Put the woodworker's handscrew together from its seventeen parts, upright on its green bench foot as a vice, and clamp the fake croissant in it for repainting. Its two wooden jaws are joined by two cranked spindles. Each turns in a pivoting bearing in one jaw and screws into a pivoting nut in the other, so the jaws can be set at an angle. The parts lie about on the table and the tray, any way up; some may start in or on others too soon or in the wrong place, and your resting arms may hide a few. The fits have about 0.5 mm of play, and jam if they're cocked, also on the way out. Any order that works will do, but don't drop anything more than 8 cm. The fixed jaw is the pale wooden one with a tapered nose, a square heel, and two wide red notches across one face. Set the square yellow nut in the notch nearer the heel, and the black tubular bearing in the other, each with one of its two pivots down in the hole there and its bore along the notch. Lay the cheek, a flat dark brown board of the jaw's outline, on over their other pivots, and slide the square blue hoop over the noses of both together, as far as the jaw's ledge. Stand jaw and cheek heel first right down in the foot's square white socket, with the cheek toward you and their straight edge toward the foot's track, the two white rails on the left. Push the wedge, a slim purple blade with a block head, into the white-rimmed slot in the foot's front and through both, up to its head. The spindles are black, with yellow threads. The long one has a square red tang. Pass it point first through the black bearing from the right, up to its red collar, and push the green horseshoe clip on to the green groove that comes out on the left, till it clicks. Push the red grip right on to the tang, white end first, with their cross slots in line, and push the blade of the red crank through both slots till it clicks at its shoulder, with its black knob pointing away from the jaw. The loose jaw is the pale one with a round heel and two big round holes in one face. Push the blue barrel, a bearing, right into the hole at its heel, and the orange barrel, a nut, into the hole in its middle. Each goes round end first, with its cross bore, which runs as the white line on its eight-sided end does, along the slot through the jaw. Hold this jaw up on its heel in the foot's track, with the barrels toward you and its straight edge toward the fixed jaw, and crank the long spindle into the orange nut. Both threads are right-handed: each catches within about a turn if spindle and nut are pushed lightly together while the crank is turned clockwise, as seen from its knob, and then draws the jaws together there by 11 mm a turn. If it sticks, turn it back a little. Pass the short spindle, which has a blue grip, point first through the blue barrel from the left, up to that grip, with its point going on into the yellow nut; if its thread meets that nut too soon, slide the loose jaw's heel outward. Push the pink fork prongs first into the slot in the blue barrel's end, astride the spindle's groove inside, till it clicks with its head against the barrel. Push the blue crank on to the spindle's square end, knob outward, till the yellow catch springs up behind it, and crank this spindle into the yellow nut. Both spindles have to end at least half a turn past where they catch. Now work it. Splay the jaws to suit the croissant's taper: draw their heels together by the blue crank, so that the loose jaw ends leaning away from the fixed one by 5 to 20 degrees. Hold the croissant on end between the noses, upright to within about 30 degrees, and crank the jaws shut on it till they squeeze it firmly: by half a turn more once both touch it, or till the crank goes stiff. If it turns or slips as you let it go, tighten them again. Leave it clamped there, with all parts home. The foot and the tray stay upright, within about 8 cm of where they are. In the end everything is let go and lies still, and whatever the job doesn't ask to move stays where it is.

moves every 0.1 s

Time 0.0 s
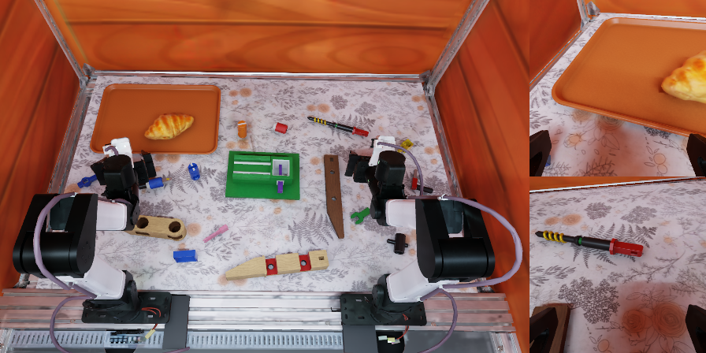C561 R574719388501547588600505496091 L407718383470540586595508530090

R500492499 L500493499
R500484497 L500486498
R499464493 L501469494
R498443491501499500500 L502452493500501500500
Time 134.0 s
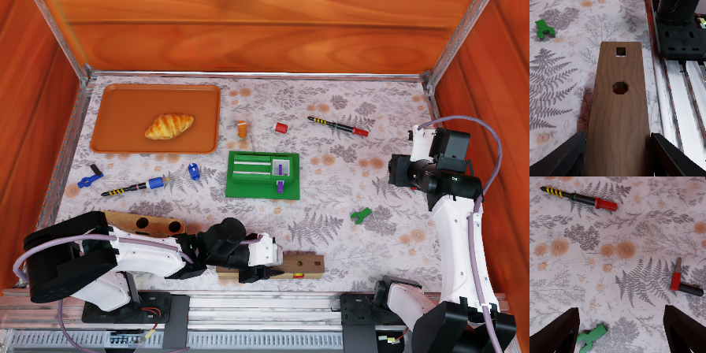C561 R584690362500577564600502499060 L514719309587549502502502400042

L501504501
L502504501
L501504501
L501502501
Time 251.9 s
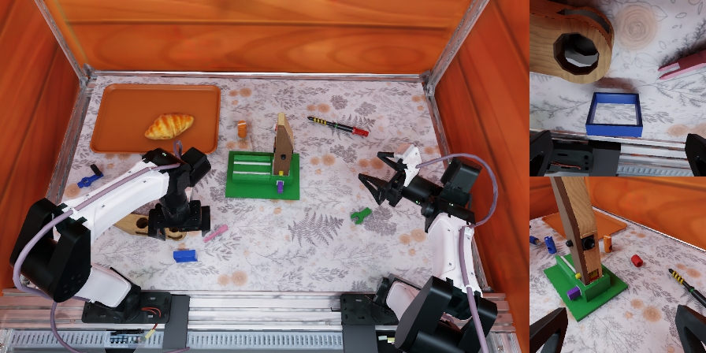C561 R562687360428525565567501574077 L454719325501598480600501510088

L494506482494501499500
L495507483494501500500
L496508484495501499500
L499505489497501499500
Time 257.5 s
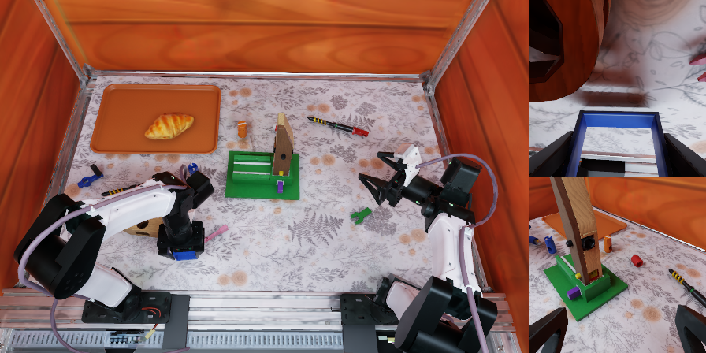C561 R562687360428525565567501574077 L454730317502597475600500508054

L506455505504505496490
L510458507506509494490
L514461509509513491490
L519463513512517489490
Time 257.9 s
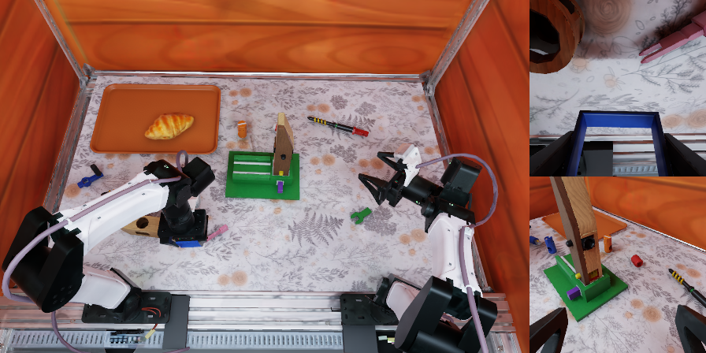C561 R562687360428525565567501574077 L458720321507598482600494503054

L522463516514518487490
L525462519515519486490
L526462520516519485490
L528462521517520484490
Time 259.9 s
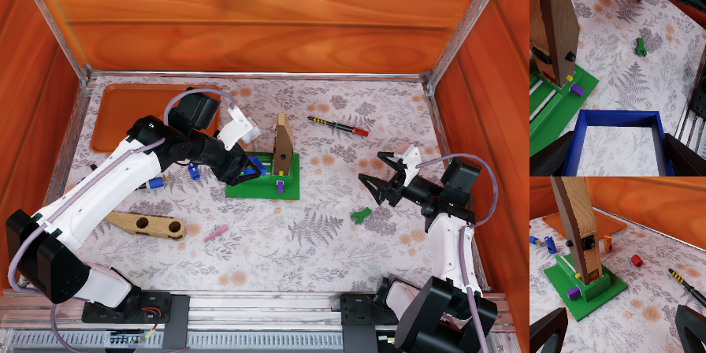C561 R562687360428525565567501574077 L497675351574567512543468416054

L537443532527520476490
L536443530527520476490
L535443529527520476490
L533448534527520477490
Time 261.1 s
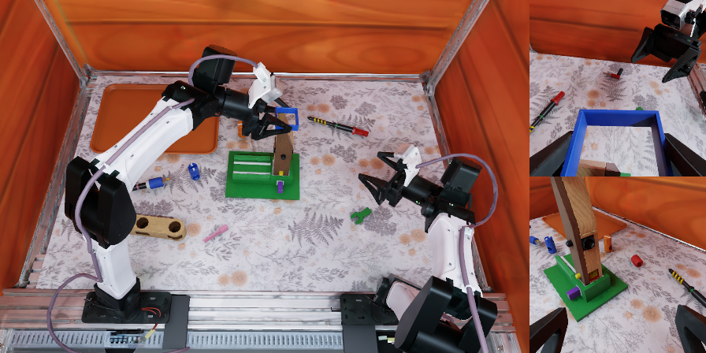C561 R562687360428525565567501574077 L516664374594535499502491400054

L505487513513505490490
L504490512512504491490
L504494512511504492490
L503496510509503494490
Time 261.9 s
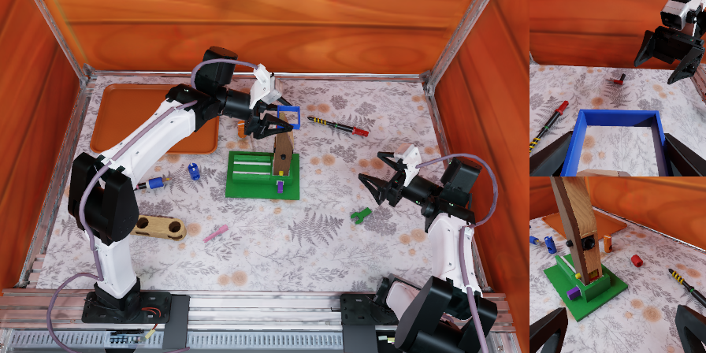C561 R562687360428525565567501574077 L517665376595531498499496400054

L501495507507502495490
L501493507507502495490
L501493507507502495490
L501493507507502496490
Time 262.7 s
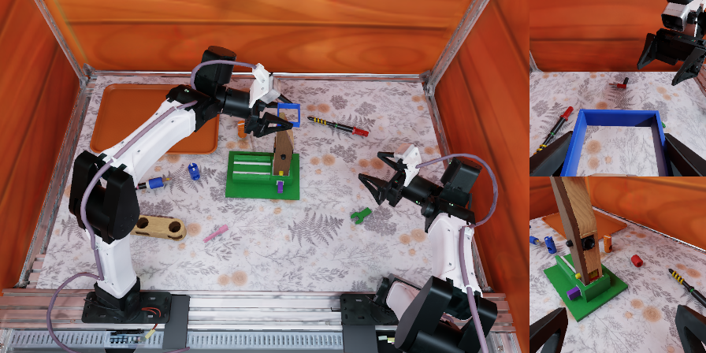C561 R562687360428525565567501574077 L517665377596527498498501400054

L501496501
L500498501
hold
hold
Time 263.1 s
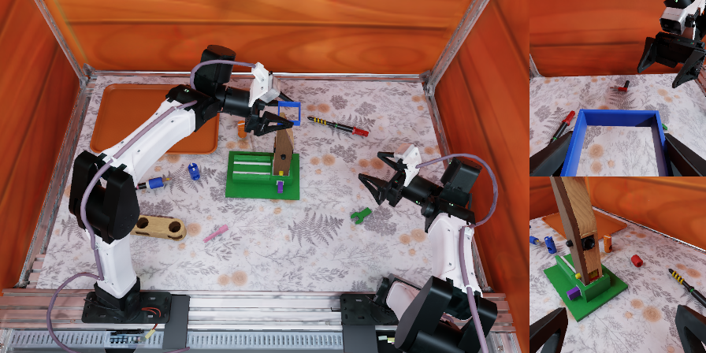C561 R562687360428525565567501574077 L517664377597526498497503400054

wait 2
L500504500
L500507500
L499510501
L499513501
L499512500
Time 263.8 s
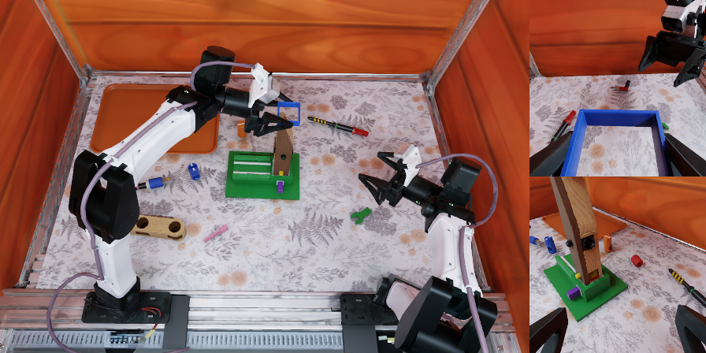C561 R562687360428525565567501574077 L517664378597526498497503400054

L499510500
L499506499
L499506499
L499506499
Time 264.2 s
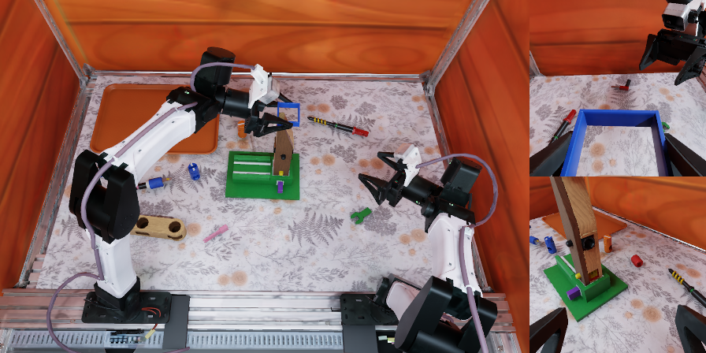C561 R562687360428525565567501574077 L517666378597526498497503400054

L499506499
L500504499
L500502499
hold
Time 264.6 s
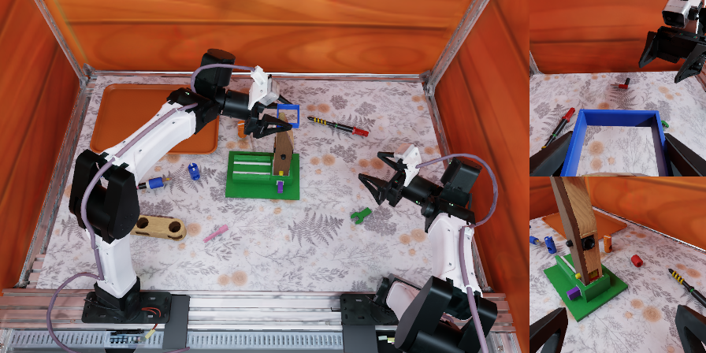C561 R562687360428525565567501574077 L517667378596526498497502400054

hold
hold
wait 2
L500503500500499500490
L500505501
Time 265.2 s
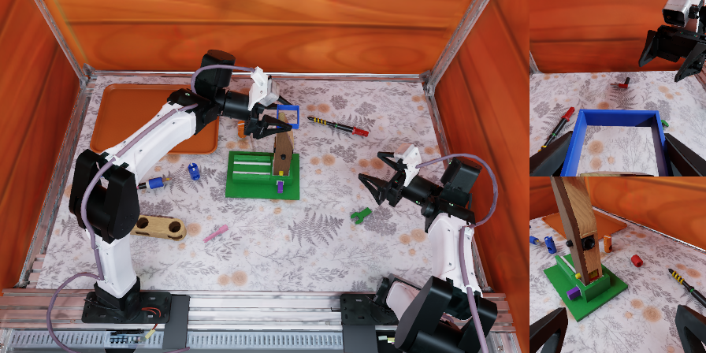C561 R562687360428525565567501574077 L517668378596526498497502400054

L500507501
hold
hold
L500498501
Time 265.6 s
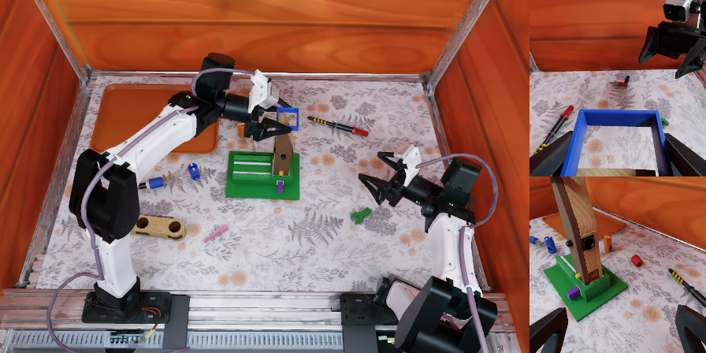C561 R562687360428525565567501574077 L517669378596526498497502400054

hold
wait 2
L500502501
L500505500
L500508500
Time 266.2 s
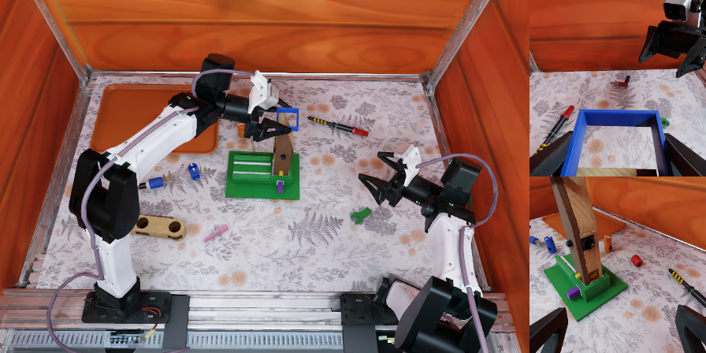C561 R562687360428525565567501574077 L517670378597526498497503400054

L500508500
L500506500
L500503500
hold
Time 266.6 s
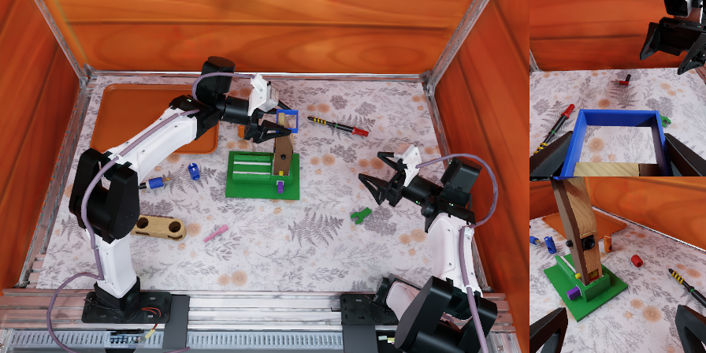C561 R562687360428525565567501574077 L517671378597526498498503400054

hold
L500504500
L501507500
L500509500
L500510500
L501509500
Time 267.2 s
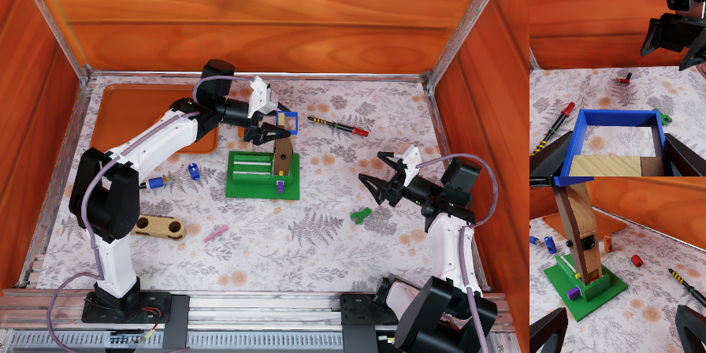C561 R562687360428525565567501574077 L517673378597526499498504400054

L501510500
L501511500
L501511500
L501512500
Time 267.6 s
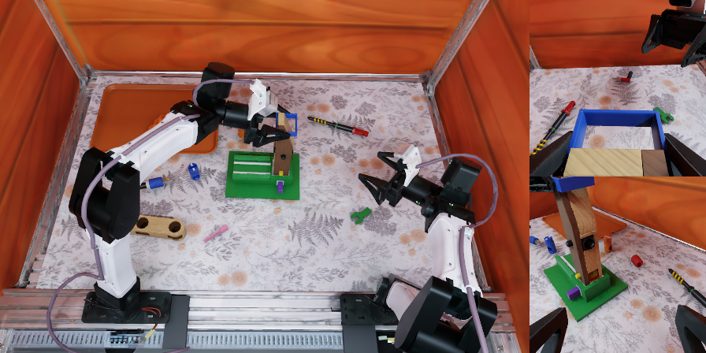C561 R562687360428525565567501574077 L517675378597526499498504400054

L501513500
L501513500
L501514500497501500490
L501515500
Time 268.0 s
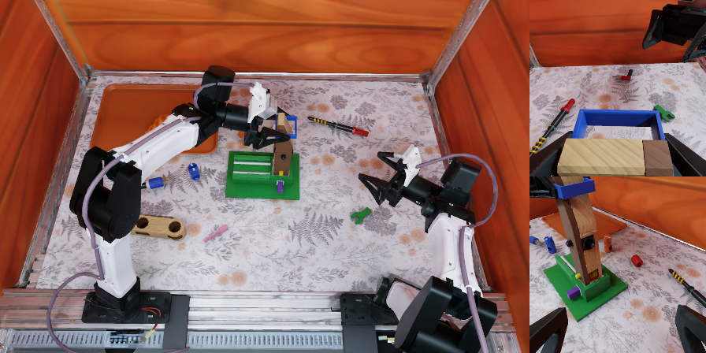C561 R562687360428525565567501574077 L517678378597526500498504400054

L501513500
L501512500
L501510500
L501509499
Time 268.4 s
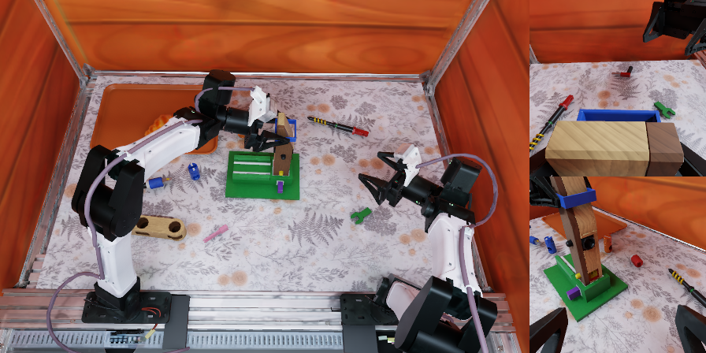C561 R562687360428525565567501574077 L517681378597526499499503400054

L501510499
L501511500
L501511500
L501512499
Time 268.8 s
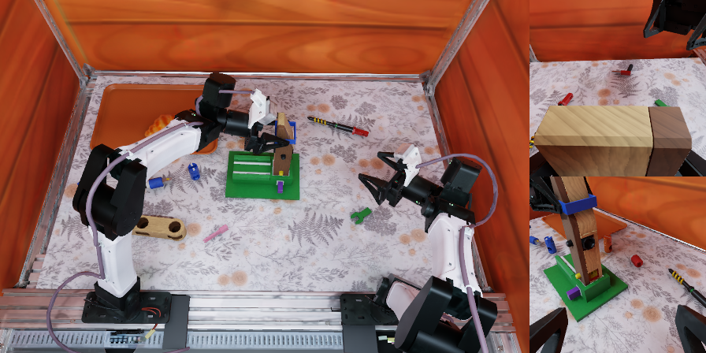C561 R562687360428525565567501574077 L517683378597526500499504400054

L501512499
L501510499
L501511500
L501512500
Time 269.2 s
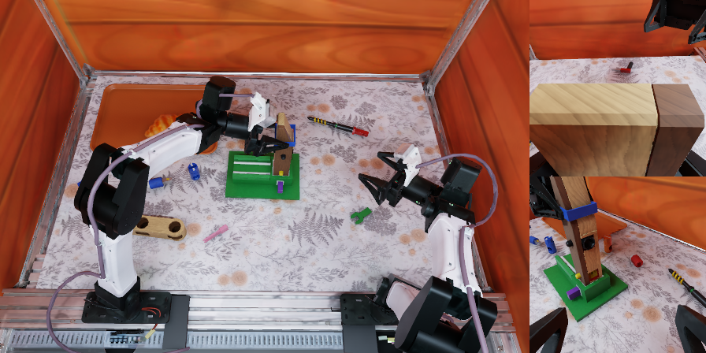C561 R562687360428525565567501574077 L517686378597526500499504400054

L501511499
L501511499
L501510499
L501510499
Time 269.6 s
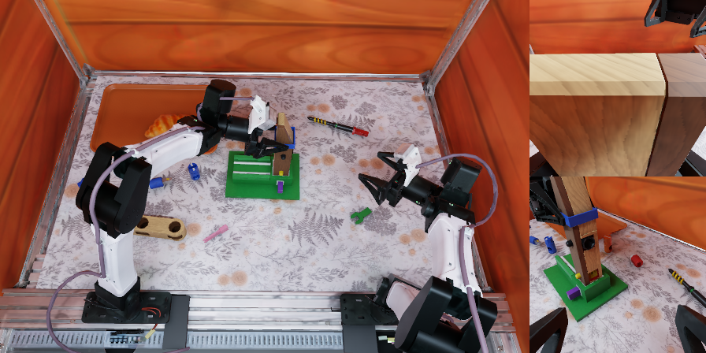C561 R562687360428525565567501574077 L517688378597526500499504400054

L501511499
L501512499
L501513499
L501515499
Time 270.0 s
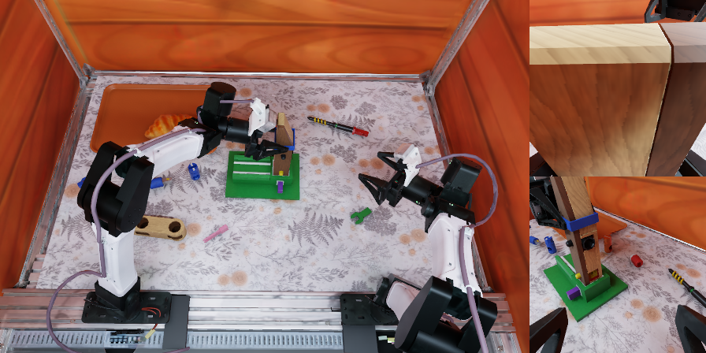C561 R562687360428525565567501574077 L517690378597525499498504400054

L500514499
L501511499
L501507499
L501506499
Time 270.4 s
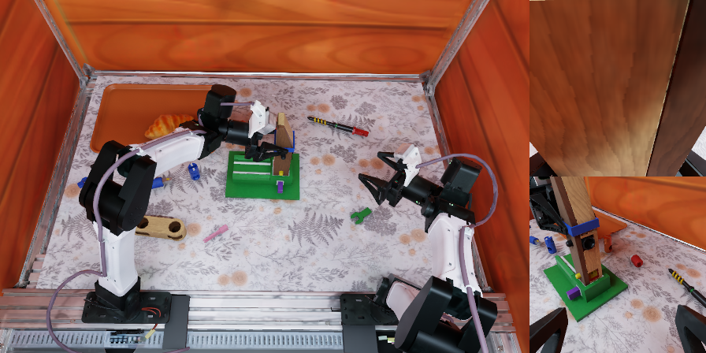C561 R562687360428525565567501574077 L517692378597525499498504400054

L500505499
L500505499
L500505499
L500505499
L500503499
hold
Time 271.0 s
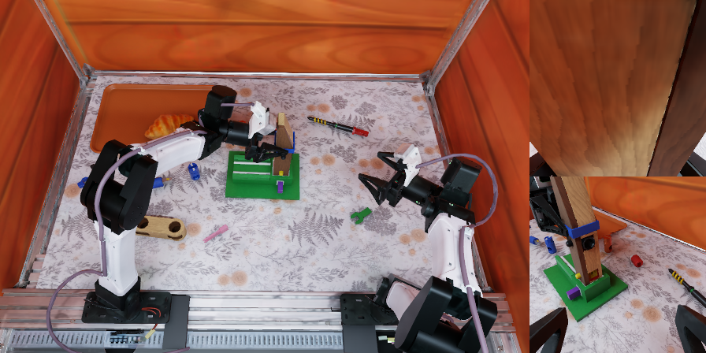C561 R562687360428525565567501574077 L517693378597526499498503400054

hold
L500501500499500501528
L500501499499500501528
L500501500499500501524
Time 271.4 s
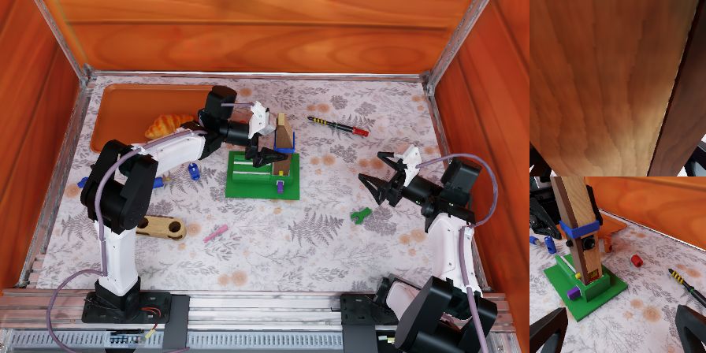C561 R562687360428525565567501574077 L517693378597525499498502400080

hold
hold
hold
hold
hold
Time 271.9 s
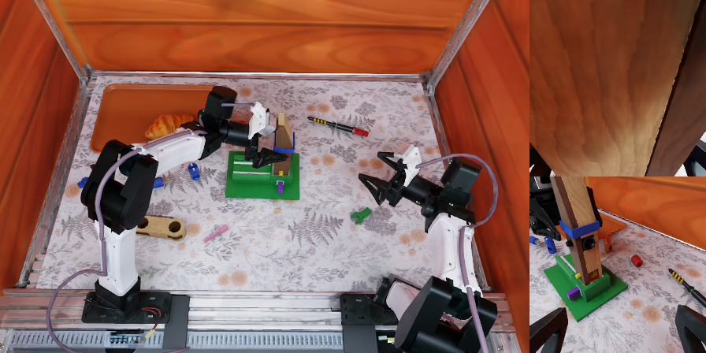C561 R562687360428525565567501574077 L517694378597526498498501400080

L501498500
L501497501
L501497501
L501497501
L501496501
L501496501
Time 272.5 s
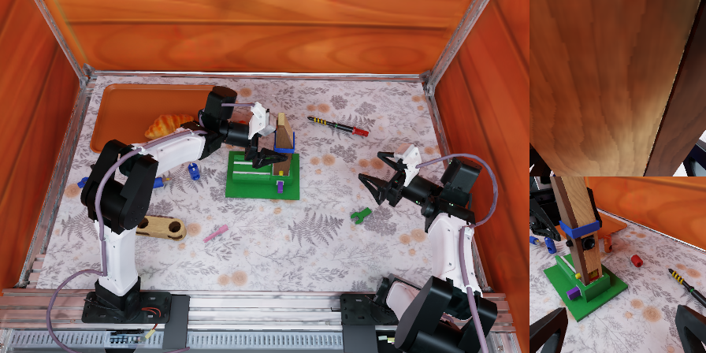C561 R562687360428525565567501574077 L517694378596526498498500400080

L501497501
L500498501
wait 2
L495498500
L490497500
L478494502500499500500
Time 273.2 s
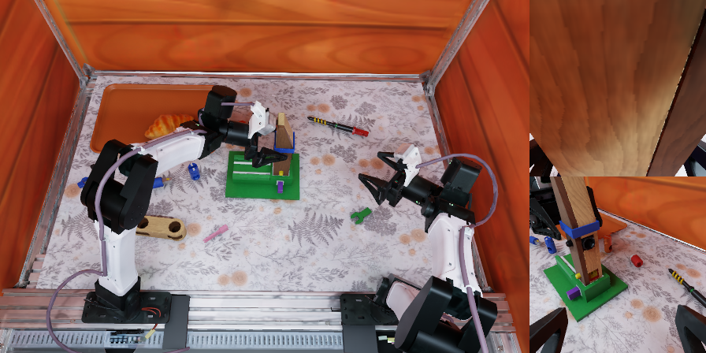C561 R562687360428525565567501574077 L517694378596527498498500400080

L468492503500498501500
L463493505499494504478
L463492504498491506478
L466496507497486510488
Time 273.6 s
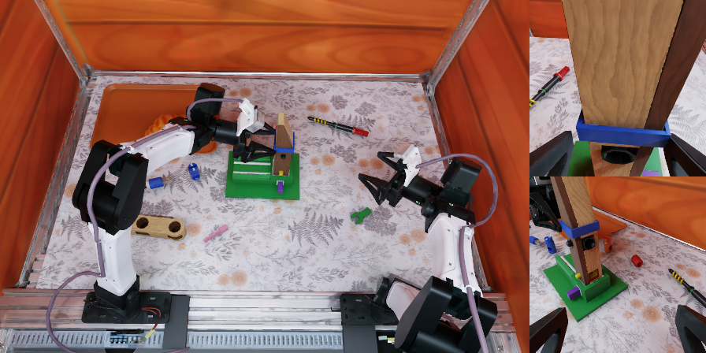C561 R562687360428525565567501574077 L508694379595530500501495400060

L462501520497479513500
L460507525496476516500
L463511522494476517500
L467513517492477517500
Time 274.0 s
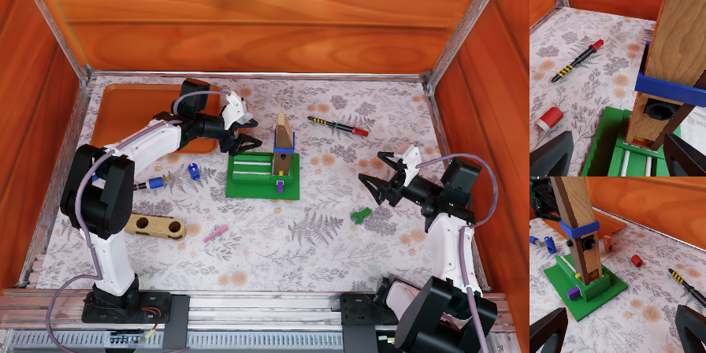C561 R562687360428525565567501574077 L498697387588543517522493403060

L468510517491476517500
L469505519492475516500
L469501522493475516500
L473499522494475515500
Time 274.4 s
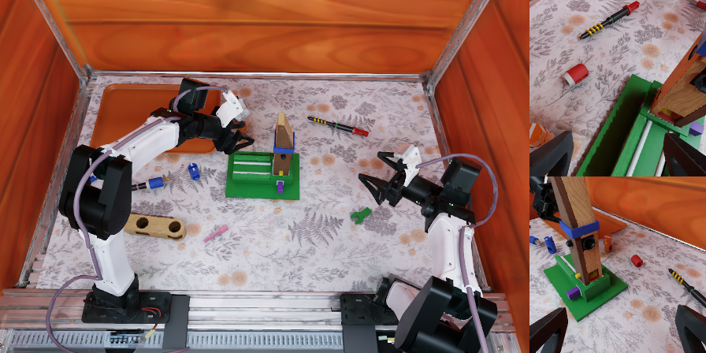C561 R562687360428525565567501574077 L491702392575559529543490410060

L476499522494475516500
L479503521493475516500
L480508520492474516500
L483516518490475517500
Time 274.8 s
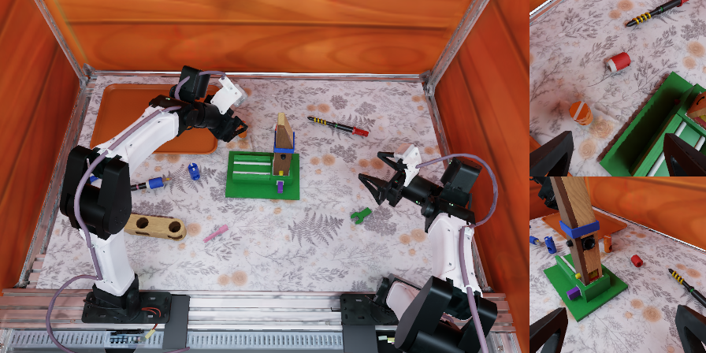C561 R562687360428525565567501574077 L486700400558569542563494422060

L484524515488475517500
L484527515488475518500
L482525515489475517500
L486524513492480514500
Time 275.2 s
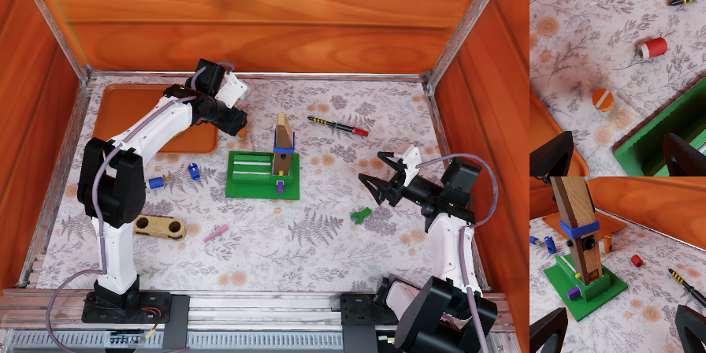C561 R562687360428525565567501574077 L484704405541580544576497435060

L489523509494484511500
L491522506495488509500
L494518505496491507500
L496513505498493505500
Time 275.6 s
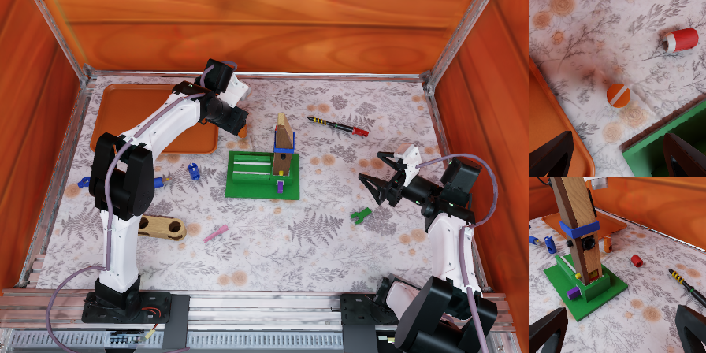C561 R562687360428525565567501574077 L482710408530585544583500444060

L498511504499495504500
L499512503499496503500
L501512504500497503500
L501513504500497503500
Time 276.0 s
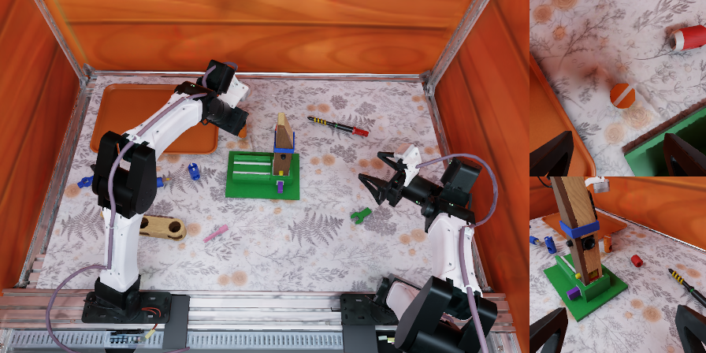C561 R562687360428525565567501574077 L481712409527586543584500446060

L501510504500497502500
L501506504501497502500
L501503504501498501500
L501502504502498501500
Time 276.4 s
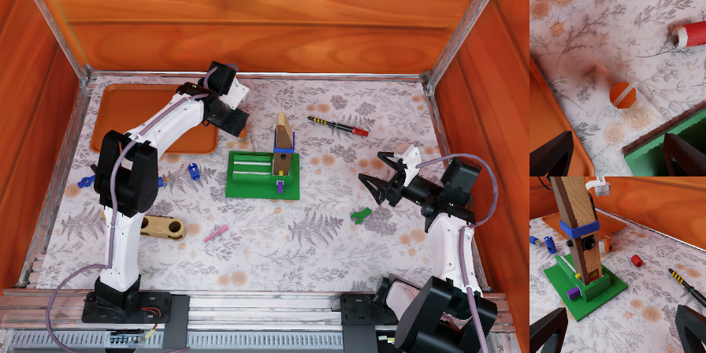C561 R562687360428525565567501574077 L481714409527586543584500446060

L501502503502498501500
L501503503501498502500
L501503503
L501503503
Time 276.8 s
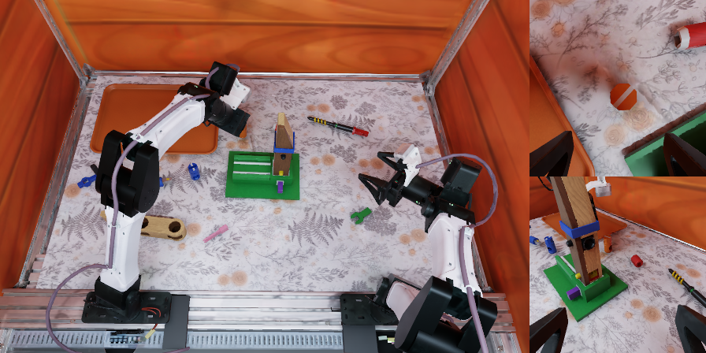C561 R562687360428525565567501574077 L482714409525587543585501447060

L500501502
L500499502
L500498502
L501498502
